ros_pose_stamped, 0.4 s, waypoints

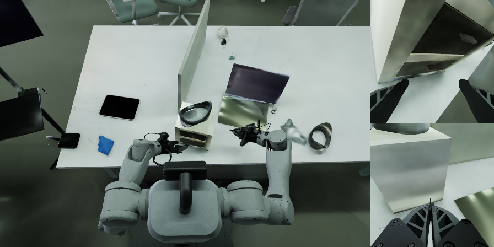R 440 -273 142, 49 71 -50, 82 -57 0, 0. L 376 3 101, 35 -76 -55, -54 -64 55, 81. Camera -129 16 1231, 49 -3 -87, -2 -100 2
right_pose: {position: {x: 0.4395, y: -0.2728, z: 0.1419}, orientation: {x: -0.766, y: -0.401, z: -0.445, w: 0.233}}
right_gripper: {position: 0.0000}
left_pose: {position: {x: 0.3755, y: 0.0031, z: 0.1012}, orientation: {x: 0.859, y: -0.185, z: 0.288, w: 0.380}}
left_gripper: {position: 0.0812}

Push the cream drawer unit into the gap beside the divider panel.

right_pose: {position: {x: 0.4444, y: -0.2854, z: 0.1491}, orientation: {x: -0.767, y: -0.401, z: -0.445, w: 0.230}}
left_pose: {position: {x: 0.3739, y: -0.0202, z: 0.1034}, orientation: {x: 0.864, y: -0.167, z: 0.280, w: 0.384}}
left_gripper: {position: 0.0820}
